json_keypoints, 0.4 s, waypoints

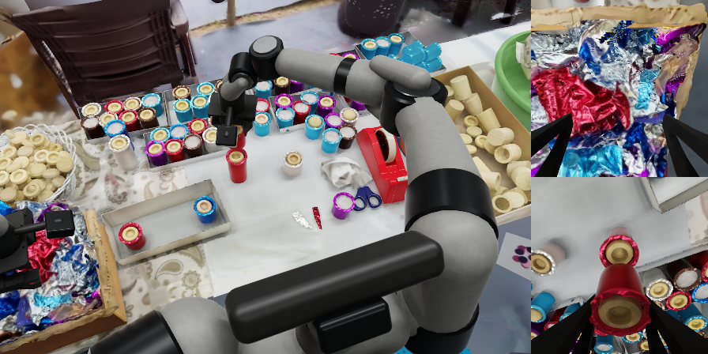R 502 -42 163, 0 0 -100, 42 91 0, 44. L 301 401 208, 0 -1 -100, -100 -5 0, 88. Camera -73 86 900, 50 -18 -85, -33 -94 0
{"right": {"points": [503.0, -42.3, 282.6, 489.1, -71.4, 162.6, 515.9, -12.9, 162.6]}, "left": {"points": [301.1, 401.4, 328.1, 247.0, 398.0, 208.2, 355.1, 403.2, 208.1]}}

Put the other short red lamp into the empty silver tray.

{"right": {"points": [433.3, 104.4, 272.3, 417.7, 82.8, 152.3, 448.1, 127.0, 152.3]}, "left": {"points": [301.2, 401.2, 327.9, 246.2, 397.6, 207.9, 356.1, 403.0, 207.9]}}
